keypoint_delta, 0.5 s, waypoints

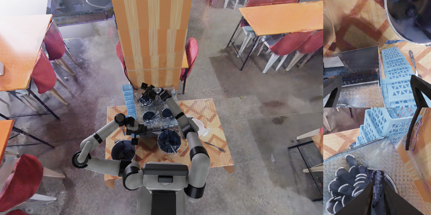R -109 1084 727, -70 69 19, 20 -7 98, 14. L -149 1130 434, -1 100 1, -100 -1 2, 89. Camera 1398, 1 87 50, 100 -2 0

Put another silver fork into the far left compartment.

R500514499503500506501501494 L500500500495500500504500500
